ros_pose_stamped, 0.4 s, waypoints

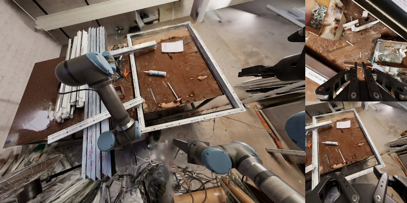R 379 -368 568, 48 0 -87, 2 -100 1, 87. L 670 524 78, -1 -1 -100, 56 83 -1, 19. Camera 84 -5 904, 35 12 -93, 14 -99 -8
right_pose: {position: {x: 0.3791, y: -0.3679, z: 0.5678}, orientation: {x: 0.968, y: 0.013, z: 0.250, w: 0.004}}
right_gripper: {position: 0.0873}
left_pose: {position: {x: 0.6703, y: 0.5240, z: 0.0780}, orientation: {x: -0.293, y: -0.956, z: 0.005, w: 0.001}}
left_gripper: {position: 0.0189}

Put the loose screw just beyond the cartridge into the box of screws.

left_pose: {position: {x: 0.6626, y: 0.5413, z: 0.0276}, orientation: {x: -0.277, y: -0.961, z: 0.002, w: 0.000}}
left_gripper: {position: 0.0188}
